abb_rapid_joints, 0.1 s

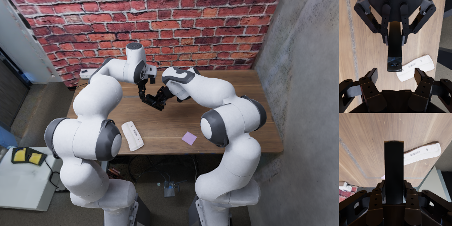R joints -7 14 27 -121 55 135 23, 545 56 235, 1 71 -71, -100 1 0, 31. L joints -4 2 -10 -115 0 116 31, 543 118 313, 0 0 -100, -100 0 0, 67. Camera -170 -22 1188, 55 0 -84, -3 -100 -1
T_ROB_R: MoveAbsJ [-6.8,14.4,27.0,-120.7,55.4,135.1,23.4], vmax, fine, tool0;
T_ROB_R: g_MoveTo 30.6;
T_ROB_L: MoveAbsJ [-3.5,2.0,-10.0,-114.8,0.2,116.4,31.0], vmax, fine, tool0;
T_ROB_L: g_MoveTo 66.9;

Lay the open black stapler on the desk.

T_ROB_R: MoveAbsJ [-7.1,14.2,27.1,-120.9,55.5,135.0,23.1], vmax, fine, tool0;
T_ROB_R: g_MoveTo 0.0;
T_ROB_L: MoveAbsJ [-3.6,2.7,-10.0,-116.8,0.6,119.3,30.7], vmax, fine, tool0;
T_ROB_L: g_MoveTo 67.0;
